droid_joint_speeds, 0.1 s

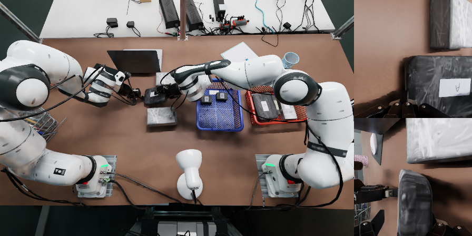R joints 20 61 47 -90 65 177 -31, 437 166 69, 2 82 -57, -1 -57 -82, 71. L joints -10 22 -6 -136 -77 142 54, 444 285 29, -1 -64 -77, 0 -77 64, 0. Camera -11 34 933, 32 2 -95, 0 -100 -2

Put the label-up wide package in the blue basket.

[-0.01, 0.01, 0.02, 0.00, 0.01, 0.00, 0.00, 0.67, 0.00, 0.01, 0.00, 0.00, 0.00, 0.00, 0.00, 1.00]
